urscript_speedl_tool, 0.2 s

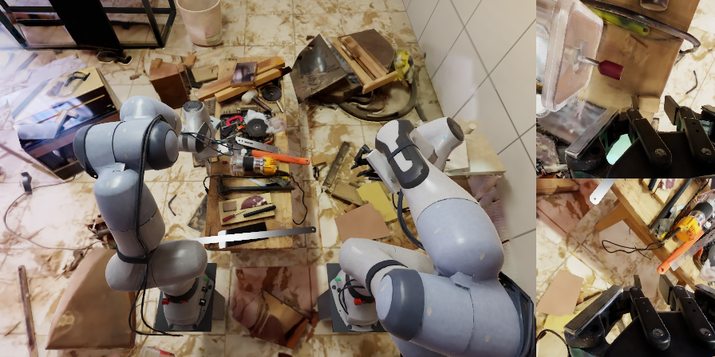R 306 867 502, -44 88 17, -62 -44 65, 30. L -249 1101 696, 4 100 -1, -95 4 -31, 39. Camera 1118, 0 88 48, 100 0 0

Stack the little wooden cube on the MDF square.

speedl(in_tool([0.000, 0.000, 0.000, 0.00, 0.00, 0.00]), a=5) # right
rq_move(168) # right
speedl(in_tool([0.003, 0.002, -0.003, 0.00, 0.01, 0.00]), a=5) # left
rq_move(255) # left
